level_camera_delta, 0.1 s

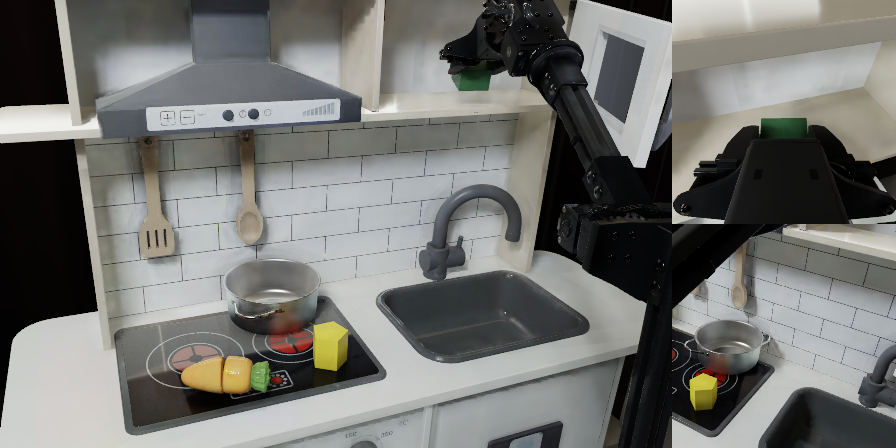R 167 99 747, -8 41 91, 100 -1 9, 36. Camera 410, 1 38 92, 100 -3 0

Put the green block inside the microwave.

R502513523498501500464
